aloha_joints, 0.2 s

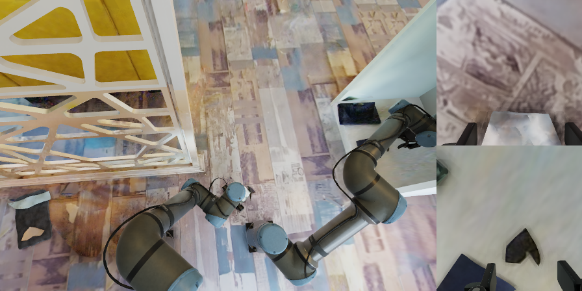R joints -144 -149 -32 -91 91 -9, 400 -1014 119, 0 0 -100, -71 -71 0, 62. L joints -134 -99 -136 -33 89 -166, 188 -121 12, 0 0 -100, 85 53 0, 87. Camera 60 3 1210, 34 -7 -94, -9 -100 4
[-2.337, -1.723, -2.381, -0.584, 1.549, -2.900, 0.99, -2.507, -2.603, -0.554, -1.583, 1.583, -0.155, 0.71]

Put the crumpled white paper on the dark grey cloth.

[-2.338, -1.731, -2.386, -0.572, 1.550, -2.900, 1.00, -2.507, -2.603, -0.554, -1.583, 1.583, -0.155, 0.71]
